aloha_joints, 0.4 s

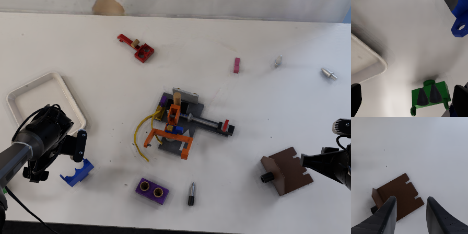R joints -10 50 -46 -1 56 0, 227 -315 243, 58 -7 -81, -10 -99 2, 30. L joints -11 89 -45 30 60 63, 235 361 101, -4 48 -87, -100 -2 3, 95. Camera -1 -14 873, 43 4 -90, 6 -100 -2
[-0.200, 1.552, -0.793, 0.529, 1.051, 1.092, 0.96, -0.171, 0.880, -0.806, -0.015, 0.970, 0.003, 0.30]

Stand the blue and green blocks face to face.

[-0.338, 1.388, -0.752, 0.418, 0.993, 1.346, 0.97, -0.174, 0.858, -0.804, -0.017, 0.963, 0.010, 0.30]
